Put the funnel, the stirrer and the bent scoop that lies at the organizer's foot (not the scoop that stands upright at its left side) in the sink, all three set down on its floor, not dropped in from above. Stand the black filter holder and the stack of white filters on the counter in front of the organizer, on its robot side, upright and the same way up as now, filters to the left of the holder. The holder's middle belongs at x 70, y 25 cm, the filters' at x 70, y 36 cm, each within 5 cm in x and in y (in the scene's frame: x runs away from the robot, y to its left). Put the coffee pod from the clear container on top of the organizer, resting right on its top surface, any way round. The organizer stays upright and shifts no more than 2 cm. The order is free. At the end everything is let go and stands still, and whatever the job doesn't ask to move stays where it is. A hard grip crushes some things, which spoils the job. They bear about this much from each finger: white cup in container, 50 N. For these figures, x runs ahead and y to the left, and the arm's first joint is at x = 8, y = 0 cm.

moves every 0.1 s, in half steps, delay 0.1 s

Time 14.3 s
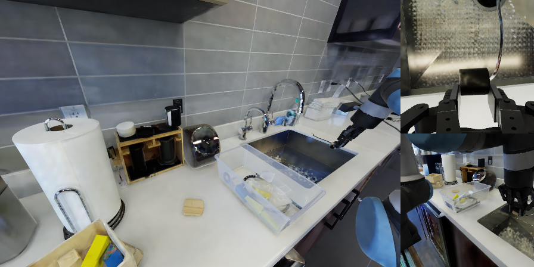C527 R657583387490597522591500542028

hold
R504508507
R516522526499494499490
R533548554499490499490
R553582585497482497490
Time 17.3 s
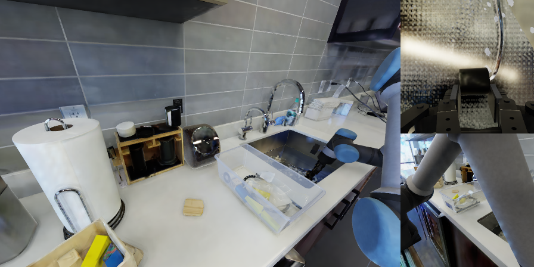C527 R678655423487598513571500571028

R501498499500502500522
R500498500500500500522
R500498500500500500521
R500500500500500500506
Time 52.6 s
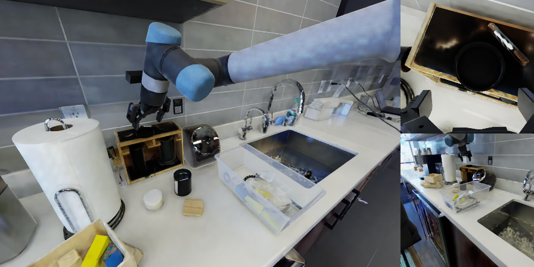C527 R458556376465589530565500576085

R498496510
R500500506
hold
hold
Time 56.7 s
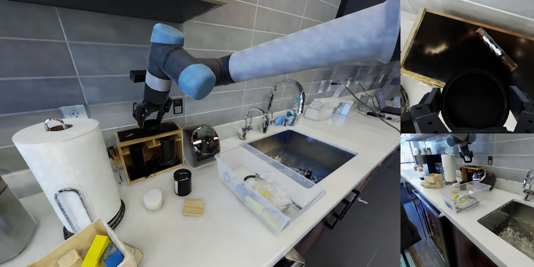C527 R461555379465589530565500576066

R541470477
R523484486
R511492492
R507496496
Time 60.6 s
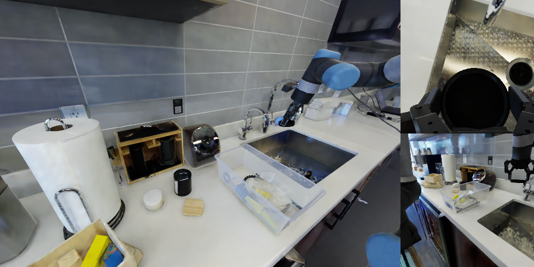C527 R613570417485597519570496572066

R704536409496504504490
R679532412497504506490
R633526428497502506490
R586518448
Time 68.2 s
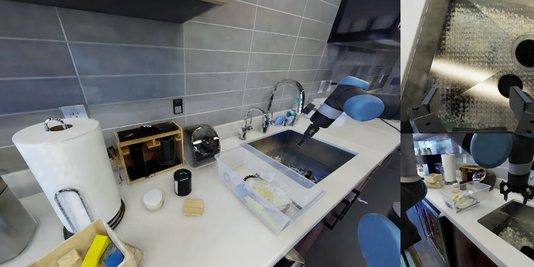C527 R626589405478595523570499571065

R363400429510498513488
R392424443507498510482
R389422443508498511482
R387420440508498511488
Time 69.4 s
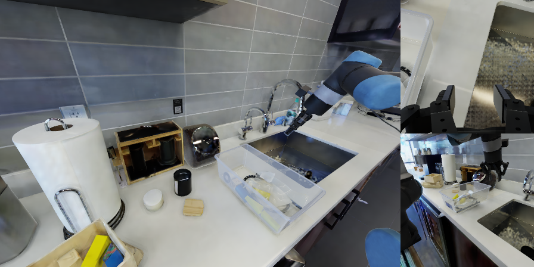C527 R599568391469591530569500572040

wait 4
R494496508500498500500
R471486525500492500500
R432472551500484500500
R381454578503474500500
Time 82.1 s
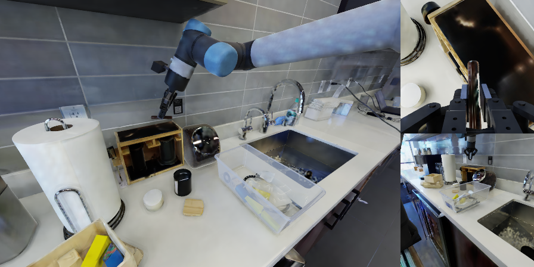C527 R473550385455589502503499600012

R696528606503518492490
R769542621503524489490
R712532588502520490490
R792546596502526487490
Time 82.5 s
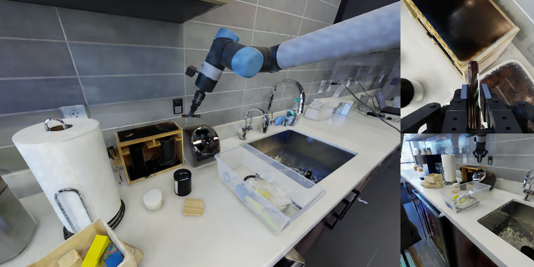C527 R500554400459591507512498599012

R729538568500520489490
R806552564499526487490
R738542543499520490490
R806556527499528487490
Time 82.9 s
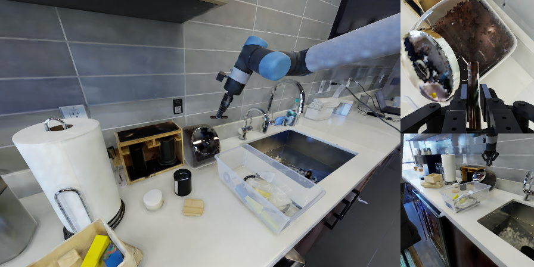C527 R532559410464593510521498598012

R737544513499522490490
R793558490496528487490
R724546485497520491490
R768560459495524489490
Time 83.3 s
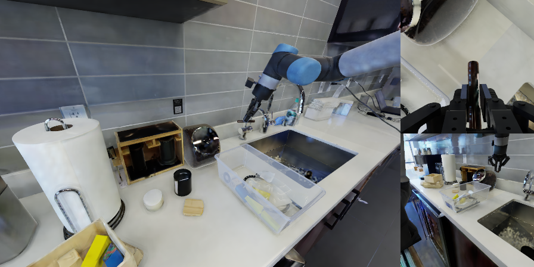C527 R564565412470594513531497595012

R700546463496518493490
R732556438495522491490
R739564417492526491490
R691552428493520493490
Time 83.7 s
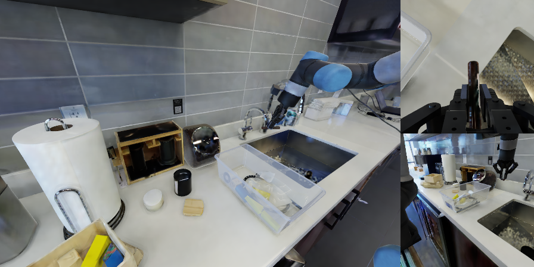C527 R592572408474596513539498592012

R683554416493520493490
R654548418494518494490
R622540430496514496490
R584528449497510497490
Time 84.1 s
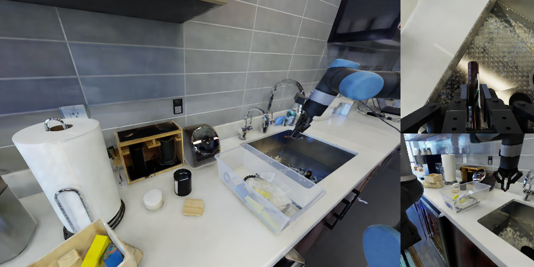C527 R615578398478597512547500588012

R552518470499506499490
R529510484
R514504492
R507502496
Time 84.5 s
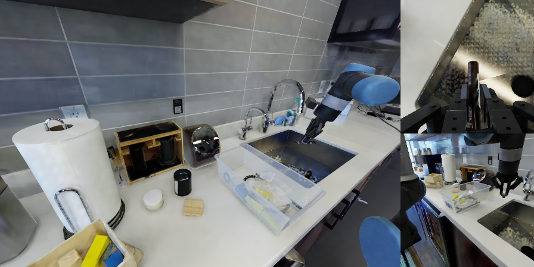C527 R622581393479597512550500587012

hold
hold
R503510509
R507538527500494503490
R513580551501488507490
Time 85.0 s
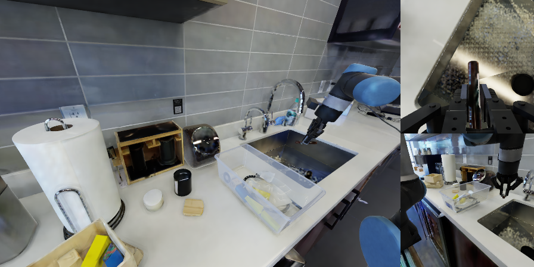C527 R623581393479597512550500586012

R520632575501478513490
R525684595502472517490
R526732602505466520490
R521692580505472517490
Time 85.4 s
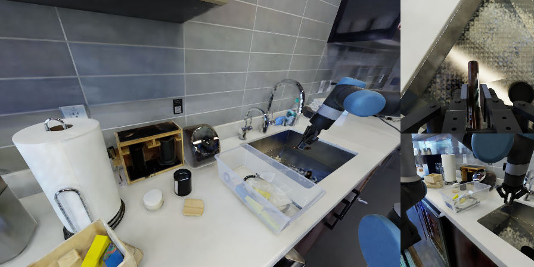C527 R625595400474596511544502590012

R518718571507470519490
R513736557508470520490
R509756544509468521490
R504706530508476517490
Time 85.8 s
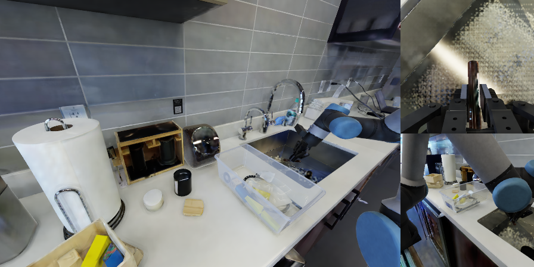C527 R628621409465593509532503595012

R500698517508478517490
R496672507508480514490
R496640501505484511490
R494600500505488509490
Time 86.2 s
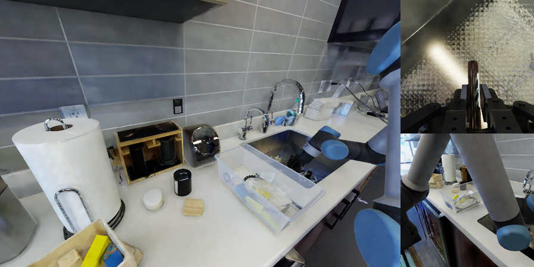C527 R628645412458590508522501598012

R496562501503494506490
R497534503
R498518504
R498510504
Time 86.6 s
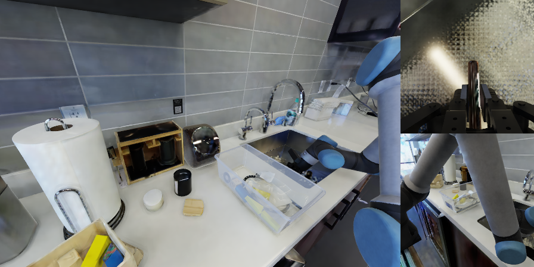C527 R628655411456589508518500598012

R498506504
R498504504
hold
hold
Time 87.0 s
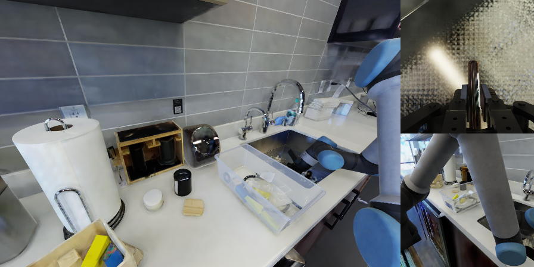C527 R628656411455589508518500598012

hold
hold
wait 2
R499498499500500500524
R499498499500500500524
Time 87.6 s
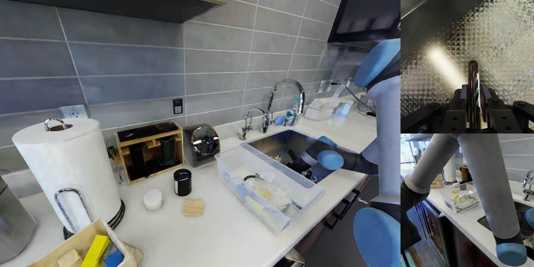C527 R628656412455589508518500598012

R499498499500500500524
R500498497500500500524
R500498497500500500520
R500498497500500500505
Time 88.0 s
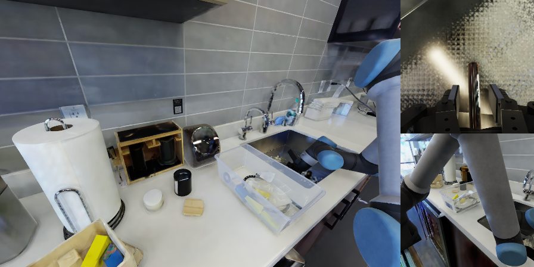C527 R628656412455589508518500598033

R500500500
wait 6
R510462499
R518424496
R517392489496510498505
R513372482490520498505
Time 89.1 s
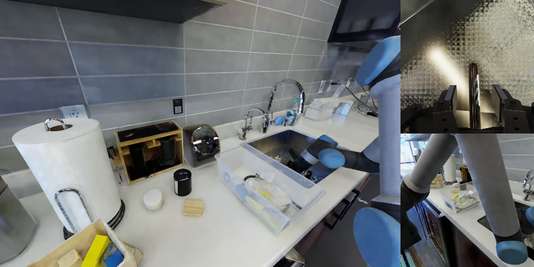C527 R628652412455589508518500598036

R503368475483534500511
R495368469479546501511
R488370464476554501514
R484372463473558501513
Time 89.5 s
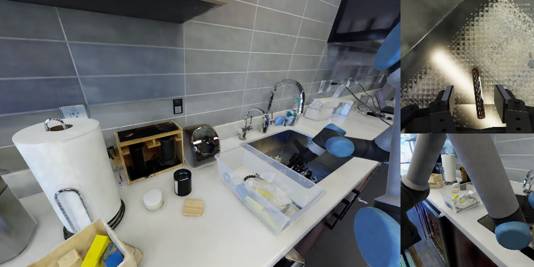C527 R629637410456589509530505595043

R480374461473560501515
R477376461472562499513
R471380461472562499516
R467384460472562499513
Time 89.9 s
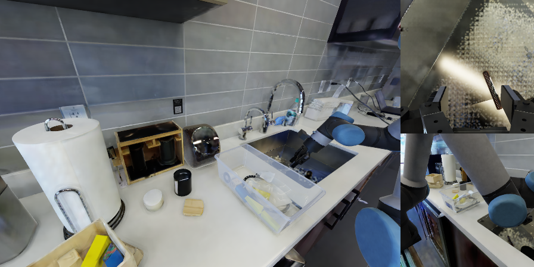C527 R627621406458590510552515584055

R458390460473562501512
R451396458473560501510
R444404459473560501500
R439410459472560502500
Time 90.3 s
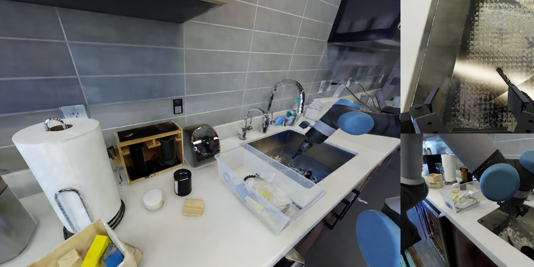C527 R623608401461591510572524566067

R431418460470562501500
R426422460470562501500
R419428462470562501495
R415432460472562499495
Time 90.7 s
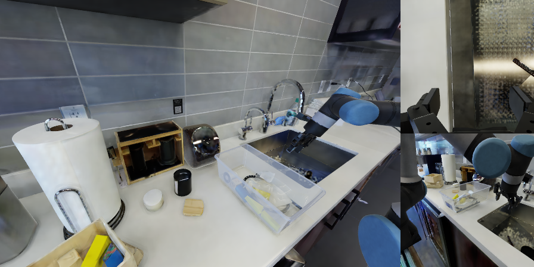C527 R615597397462592509585531542069

R412434460472560499493
R409434460472560499490
R409434460473560501495
R409434463473562501500
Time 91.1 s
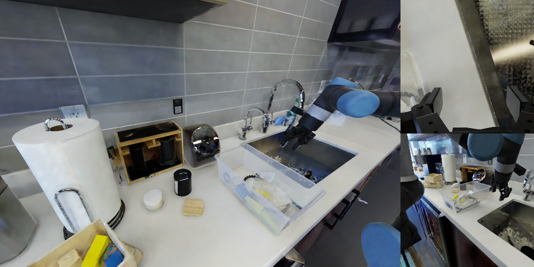C527 R604589393464593507593534516064

R410432464473562501500
R409432466473562501500
R409432466472562499500
R409432466472562499500
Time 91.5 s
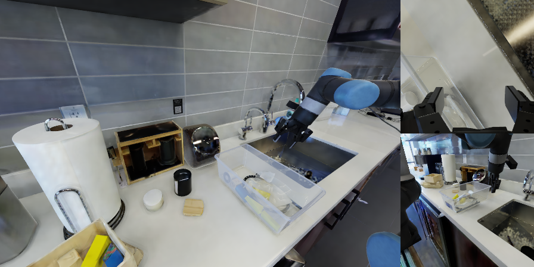C527 R595582389465594506593535491061

R409430466472562499495
R409430466473560501495
R409430466473560501493
R409430466475560499490
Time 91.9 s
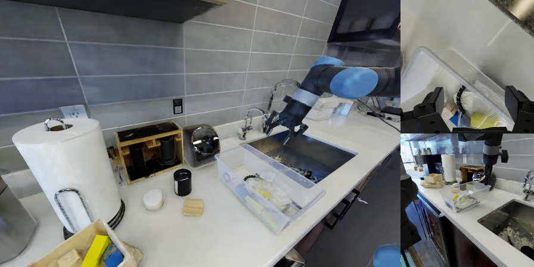C527 R583574384467594503586532460060

R410430464475560499494
R410430464473562498500
R410430464472562499500
R409430466473562501500
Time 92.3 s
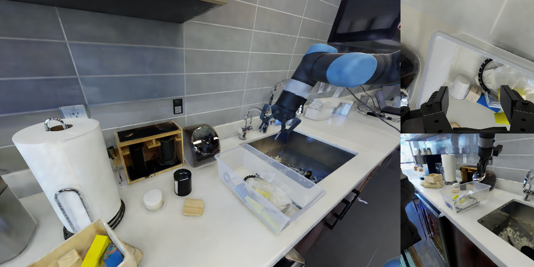C527 R572566380467594501573526437052

R409430466473562501500
R409430466473562501500
R430446473480546500500
R452462482486532500500
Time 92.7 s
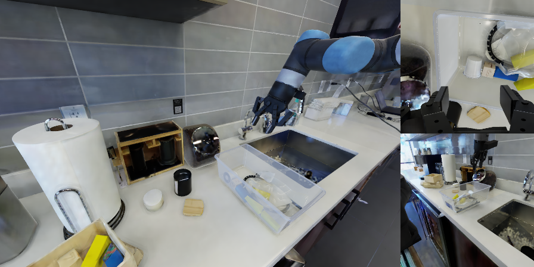C527 R561558376467594499554518418052

R473476490492518500500
R486486494497508500500
R493492498
R496496498
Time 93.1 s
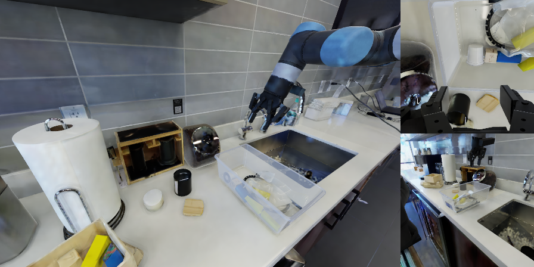C527 R557554374467594498546514412052

R497496500
hold
hold
hold
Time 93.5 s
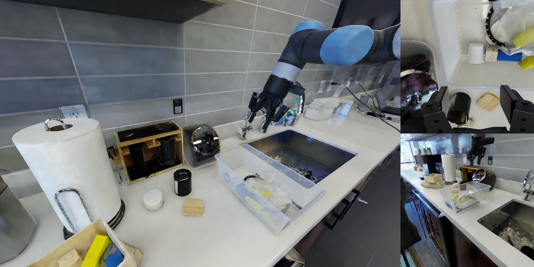C527 R556554374467594498545514412052

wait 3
R500512503
R493538510
R483576519500502500500
R473624526
R464668526497504500500
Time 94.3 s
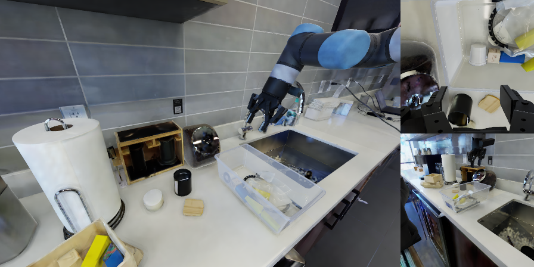C527 R555557376467594499545515412052

R459704520
R457726508
R456734492497504500500
R461728477
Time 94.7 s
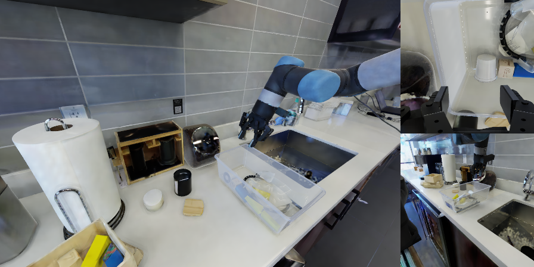C527 R551578379466594499544515412052

R468708464497504500500
R474676458
R482634461
R491590470
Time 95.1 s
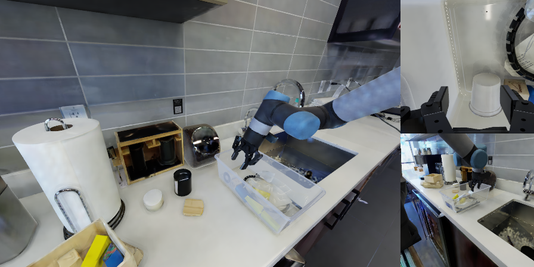C527 R546602377466594499543515411052

R496556479
R499532484
R500520489
R502514490
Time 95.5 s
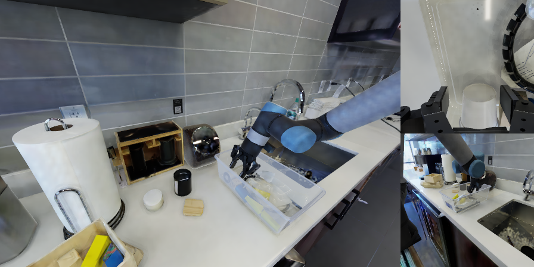C527 R545610374466594499543515411052

R502510493
R502506496
hold
hold
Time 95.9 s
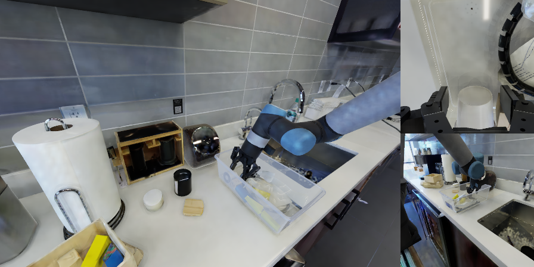C527 R545611373466594498543514411052

hold
hold
R500498500500502500460
R499498501500502500460
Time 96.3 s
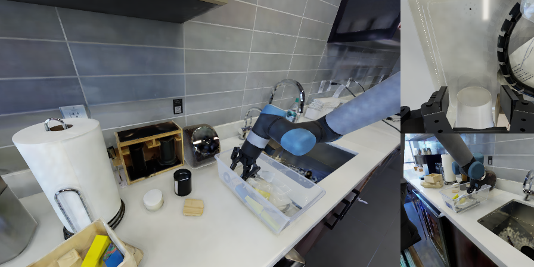C527 R545612373466594498543513410052

R500498503501502499460
hold
R500498503503500500460
R499498501501500501465
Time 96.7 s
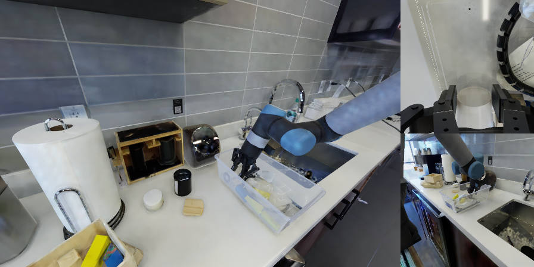C527 R545612373467594498542513410035

R500498500501500501465
R500498500500500500465
hold
hold
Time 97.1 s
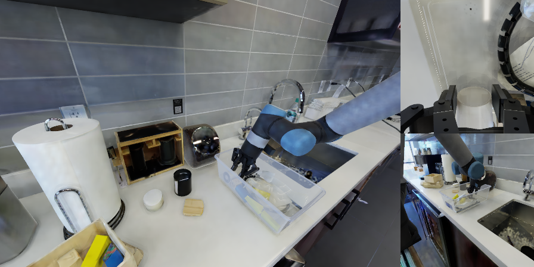C527 R545612373467594499542514410035

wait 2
R504476502
R510452502
R514420503
R517396503
R518366499
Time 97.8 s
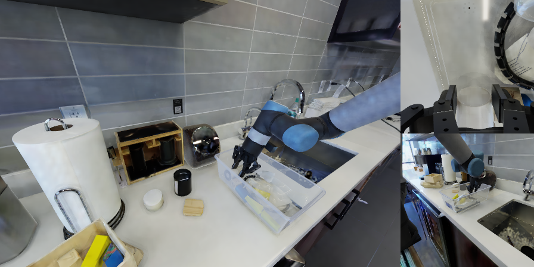C527 R546607373467594498542513410035

R517344495
R507346490510492499490
R495354489517484498490
R482380487527474493490
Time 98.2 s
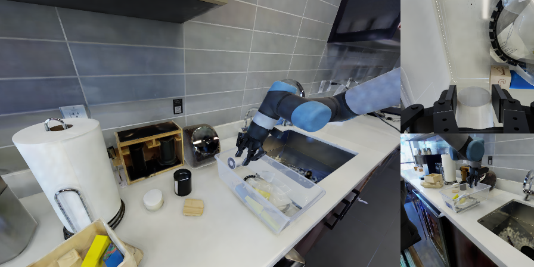C527 R548590372467594499543514411035

R471400487536464491490
R462418486541458488490
R456428486544456488490
R451434486546454487490
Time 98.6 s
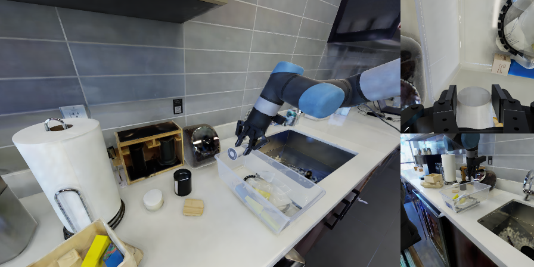C527 R545578370470595507554523419035

R448436486548454487490
R448438486548452487490
R448438486548452487490
R447440485548452487490
